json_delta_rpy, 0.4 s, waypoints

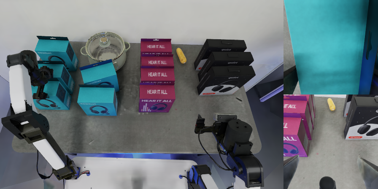R 214 -294 316, 79 2 -61, 3 -100 0, 88. L 374 444 182, 3 1 -100, 100 3 3, 87. Camera -9 -2 945, 44 -2 -90, 3 -100 4

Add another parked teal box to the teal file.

{"right": {"position": {"x": -0.1, "y": 0.0, "z": -0.1}}, "left": {"position": {"x": -7.6, "y": -83.9, "z": 17.3}, "rotation": {"roll": 2.2, "pitch": -0.2, "yaw": -4.9}, "grip": 1.00}}
